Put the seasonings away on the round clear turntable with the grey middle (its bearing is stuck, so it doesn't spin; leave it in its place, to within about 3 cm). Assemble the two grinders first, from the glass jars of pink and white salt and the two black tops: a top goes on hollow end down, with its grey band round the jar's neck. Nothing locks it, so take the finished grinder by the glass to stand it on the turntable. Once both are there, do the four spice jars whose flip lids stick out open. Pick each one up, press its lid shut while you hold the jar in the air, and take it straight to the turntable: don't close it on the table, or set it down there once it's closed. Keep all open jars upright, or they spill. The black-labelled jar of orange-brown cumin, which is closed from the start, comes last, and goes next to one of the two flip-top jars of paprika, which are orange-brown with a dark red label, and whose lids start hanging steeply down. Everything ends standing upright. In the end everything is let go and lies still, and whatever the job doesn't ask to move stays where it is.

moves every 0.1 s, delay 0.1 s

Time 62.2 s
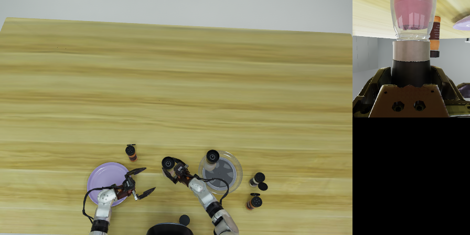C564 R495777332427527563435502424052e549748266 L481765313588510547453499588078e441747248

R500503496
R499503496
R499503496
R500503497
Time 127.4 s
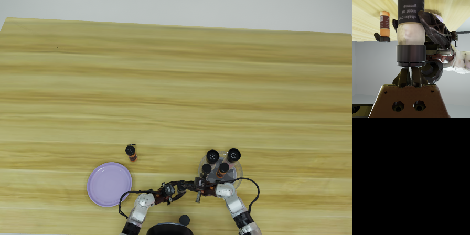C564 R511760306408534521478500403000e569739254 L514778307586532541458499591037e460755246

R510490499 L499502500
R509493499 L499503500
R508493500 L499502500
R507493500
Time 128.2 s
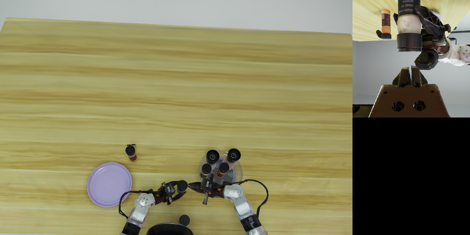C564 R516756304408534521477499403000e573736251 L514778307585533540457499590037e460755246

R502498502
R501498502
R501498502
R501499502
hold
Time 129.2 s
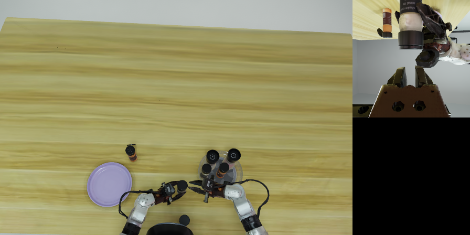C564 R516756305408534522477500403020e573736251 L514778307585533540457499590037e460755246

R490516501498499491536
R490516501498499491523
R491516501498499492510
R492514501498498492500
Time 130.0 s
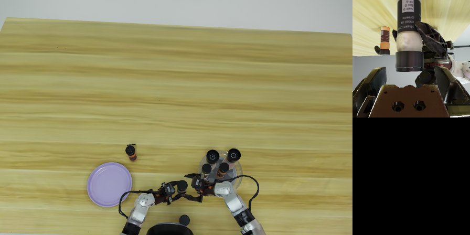C564 R511764306414547518478498402066e570737256 L514778307585533540457499590037e460755246

R496507501500499496500
R496507501500499497500
R496508502
R497506501
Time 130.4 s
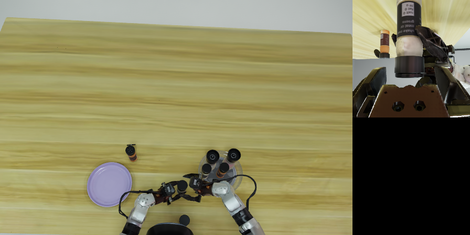C564 R510766306415550518479498402066e570737257 L514778307585533540457499590037e460755246

R499503501
hold
hold
R499501501501499499460
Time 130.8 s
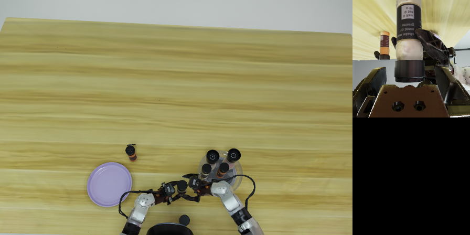C564 R509767306415550518478498402066e569738258 L514778307585533541457499590037e460755246

R499501501501499499460
R500501500501500499460
R500501500500500499462
R500500499500500500462
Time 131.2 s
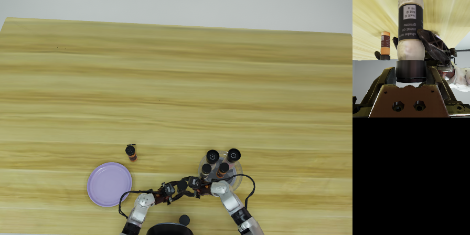C564 R509767306416551518478499402039e569738258 L514778307585533540457499591037e460755246

R500501499500500500462
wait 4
L500500500500500500530
L500500500500500500530
L500500500500500500525
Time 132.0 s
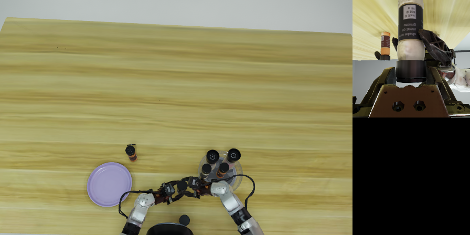C564 R509767306416551518478499402039e569738258 L514778307585533540458499591059e460755246

L500500500500500500506
hold
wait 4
R512499507500503500490 L486501504499494501500
R525499513500506500490 L471502508499489501500
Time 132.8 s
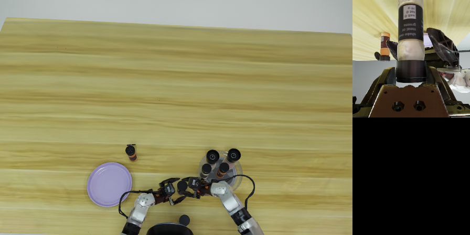C564 R510768307416551519477499403039e570737257 L513778308585533542456499590065e459755246

R526498513500507500490 L471501508499489501500
R529496511500509501490 L469501509499488501500
R534495509500512502490 L466501510498486501500
R538495510501514501490 L463502510498485501500
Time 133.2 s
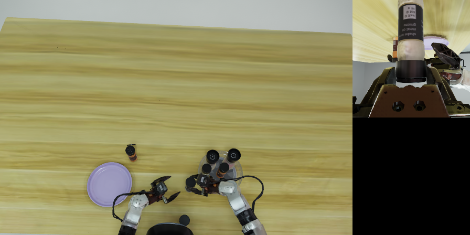C564 R519768310419552526469499405039e571736255 L504779310579534551445500584065e458754243

R539493509501514502490 L461502511498485501500
R540493508501515502490 L460503512498484501500
R540493508501515501490 L461503511498484502500
R540492507502515501490 L461504511498484502500
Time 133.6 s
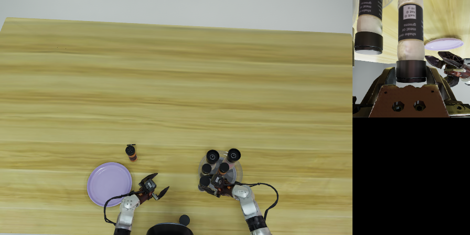C564 R533767311424552539454498411039e575733249 L491779315568536564431501572065e457754241

R542491507502515501490 L460504512498484502500
R542492506502515501490 L461504512498485501500
R542491508502515501490 L462507515497485502500
R543492509501515501490 L462508519497484502500
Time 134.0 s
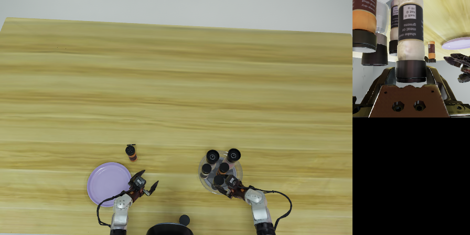C564 R547766313432552551439499421039e576730245 L479780320554538575419501559065e456754241

R542492509501515501490 L464509519497484502500
R540494515501515500490 L464511519497484501500
R539495521501516500490 L464513520497484501500
R535497523500515500490 L467513518497485501500
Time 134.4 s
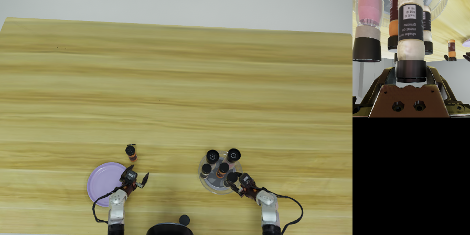C564 R560764317442551563426500432039e577730244 L468782327539541582410500543065e456754246

R526509523499516501490 L467512517497484502500
R518517523499515500490 L468511516497485502500
R513522520498513499490 L470509514498487501500
R510522511498508498490 L480508507498492501500
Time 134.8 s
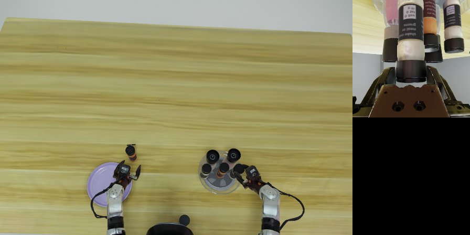C564 R567766326452549573416498446039e575732250 L458785334524543587404500526065e456754251

R507521503499505499490 L489504501499496501500
R505518500 L495501500
R504513501 L496500500
R503508501 L497500500
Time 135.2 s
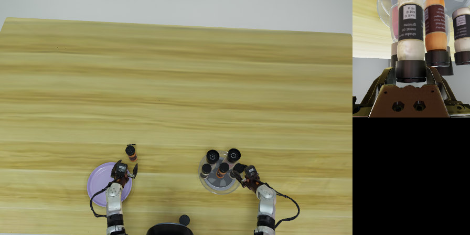C564 R569773328457550575413498451039e573735253 L455787335520544588402501522065e456754253

R503507500 L497500500
R502507499 L497500500
R501508500 L498500500
R501508500
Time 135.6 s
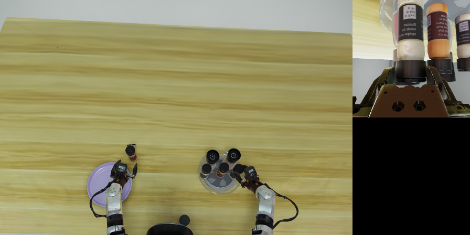C564 R569776328457550575413498452039e571736254 L454787335519544588402500521065e456754253

R501507500
R501504499
R501501499
hold
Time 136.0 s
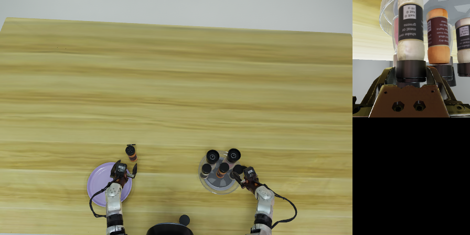C564 R569778328457551575413498452039e571737255 L454787335519544588402500521065e456753253

hold
R501500500500500499514 L500501503
R501500500500500499513 L501502506
R501500500500500499511 L501504508
L501505508
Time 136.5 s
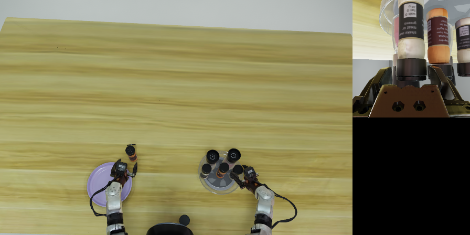C564 R569778328457550575413499451050e571737255 L455787337519544588402500521065e456753255

R496486498501495501500 L502506509
R491472496503490503500 L502506510
R490473496503491504500 L502505507
R479482494504491506500 L502506508
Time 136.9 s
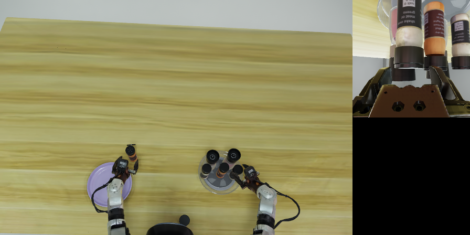C564 R568773327452550572417500445051e572736254 L455788340519544588402501521065e456752259

R471490491505491505500 L503506510
R469492490505490505500 L503506511
R473491494505492505500 L502506508
R478492496504494504500 L501505506
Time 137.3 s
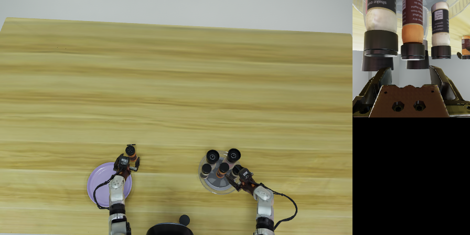C564 R559769324441544568424499435051e573736251 L456790344519544588402501521065e457751263

R482494496503495504500 L501504506
R484494497502496503500 L501503505
R487495498502497503500 L501502504
R489497498501497503500 L501502504
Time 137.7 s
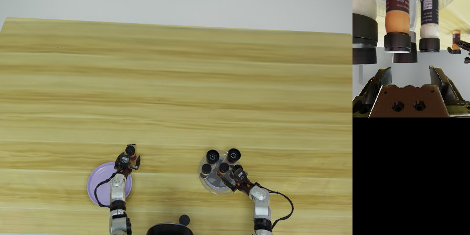C564 R552767323435540565429500429051e573736249 L456792346519544588402501521065e457750267

R491498498501498503500 L501501504
R491498498501498503500 L501501504
R490496499501498502500 L501501504
R492497499501498502500 L501500504
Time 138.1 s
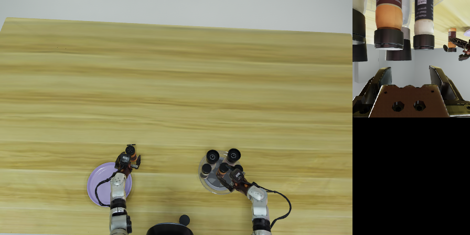C564 R549766322433538564431501427051e572737249 L457792347519544588402501521065e457749268

R495499499 L501500502
R498500499
L501499502
L501499502
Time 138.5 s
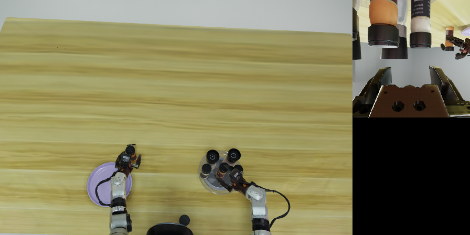C564 R548766322432537563432501426051e572737249 L457792347519544588402501521065e457748269

L500499501
hold
hold
hold
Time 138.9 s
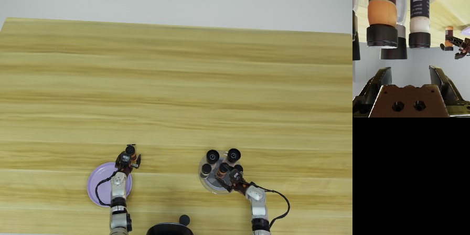C564 R548766322432537563432500426051e572737249 L457792348519544588402501521065e457748269

hold
hold
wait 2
R497501500499501500460 L500500500500500501460
R494502499499501500460 L501500500500500500460
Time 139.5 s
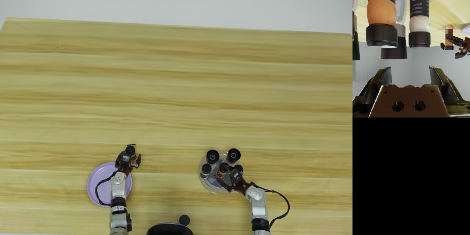C564 R548766322432537563432500426044e572737249 L457792348519544588402500521058e457748269

R492502499500500500463 L501500500500500500460
R492503499500500500482 L501502499499500500464
R491504498 L501501499499500500464
R491504497 L501501499499500500464
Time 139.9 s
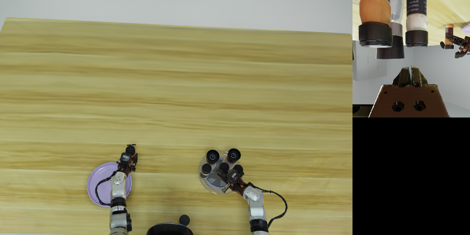C564 R545766322432536564431499427000e572738248 L457792348519544588402500521037e457748269

R492504498 L504487500500506500490
R492504498499498499500 L507472501500511500490
R494504498 L507471502501511500490
R495504498 L520478500501511500490
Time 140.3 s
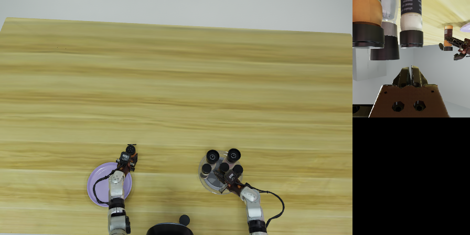C564 R543766321431535563432499427000e571738248 L458788348525545586404499528037e456749267

R494503499 L532488494500513499490
R493504499500499499500 L540490491501515499490
R495504499 L529492495501510500490
R495504498 L529492493501510500490
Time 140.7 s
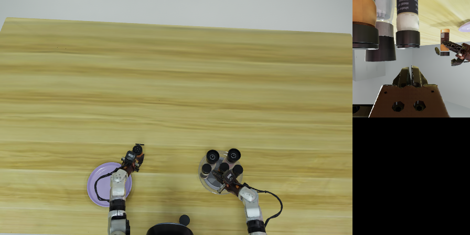C564 R541766321431535563432498426000e571739248 L469783345539545581410501543037e456750265

R494503498500499499500 L532492489501512500490
R492504498 L539491485501515500490
R495504498 L528492491501510500490
R495504498 L528492490501510499490
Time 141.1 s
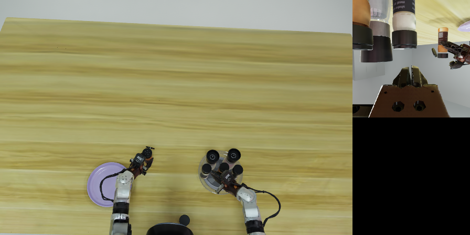C564 R539767321430534563433499426000e570739248 L479781341549545574417500555037e457751262

R494504498500499499500 L532491487501512499490
R492505498 L540490484501514499490
R494505498 L528492489501510500490
R494504498 L528492488501510500490
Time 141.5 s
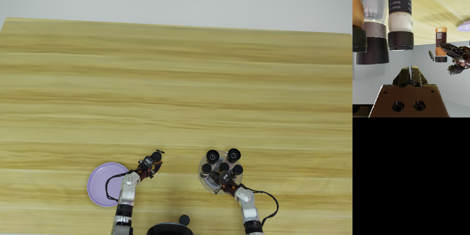C564 R537767321430534563433498426000e570740247 L488779336558544568424500565037e458752261

R492504497500498499500 L531492486501512500490
R490504497 L538490483501514499490
R493504498 L528493488501510499490
R492504498500499499500 L527493488500510499490
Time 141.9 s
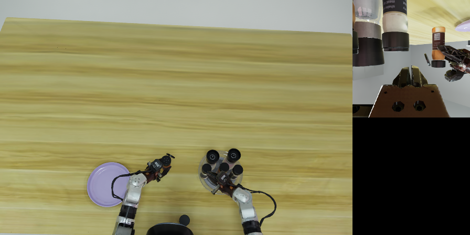C564 R535768320429534562433499425000e569740247 L498777332567544560433500575037e460753260

R491505497 L530492486500512499490
R490505497500499500500 L532491485500512500490
R491505497 L529491488501510499490
R492504498 L524492490501508499490
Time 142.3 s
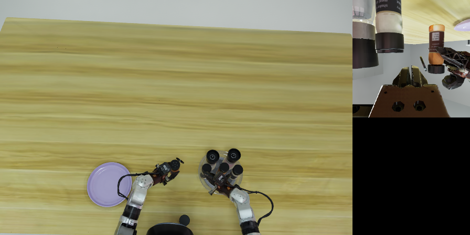C564 R533768320429533562433498425000e569741247 L507776327574545550443500582037e461753261

R493503498501498499500 L520492492501506499490
R493504497 L517492494501504499490
R494504498 L514493495502503499490
R495504498 L512493497502503499490
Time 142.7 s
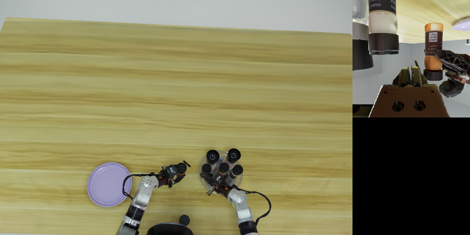C564 R531769320428532562434499425000e568742247 L513775323577545545449500586037e463753261

R496503498 L511494497
R495503498 L511494497501502499490
R495503498 L511494497
R495504498 L509495497501502499490
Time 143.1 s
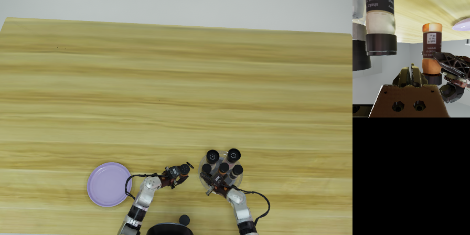C564 R530769320429532562434499425000e568742247 L516774322578545544451500587037e464753261

R497503498 L507495499
R497503498 L505495500
R498503498 L504495501
R498503498 L503495500
